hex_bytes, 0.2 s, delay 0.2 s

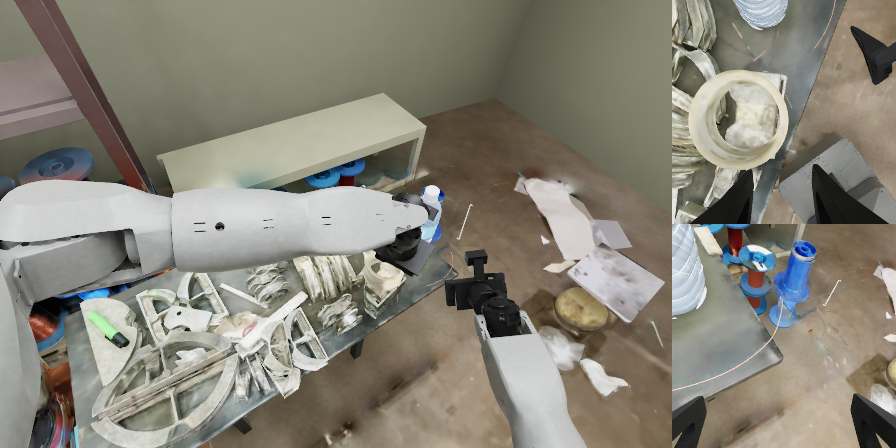R 346 726 442, 8 60 79, 98 -19 4, 89. L 147 579 395, 18 95 26, 81 1 -58, 35. Base. Camera 794, 1 76 65, 100 -2 0

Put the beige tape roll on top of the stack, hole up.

done
